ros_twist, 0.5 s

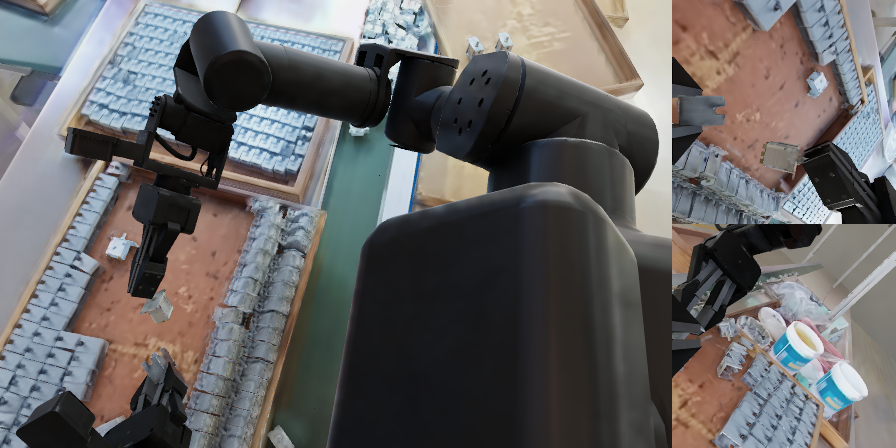R 398 -94 254, 9 92 -39, 70 -33 -63, 6. L 355 8 189, 29 -71 -64, -75 -58 31, 21. Camera 124 32 830, 9 -41 -91, -98 -22 0

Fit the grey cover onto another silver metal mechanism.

right_twist: {linear: {x: -0.001, y: -0.002, z: -0.001}, angular: {x: 0.00, y: 0.00, z: 0.00}}
right_gripper: {position: 0.000}
left_twist: {linear: {x: -0.004, y: -0.008, z: 0.002}, angular: {x: 0.00, y: 0.00, z: 0.00}}
left_gripper: {position: 0.000}
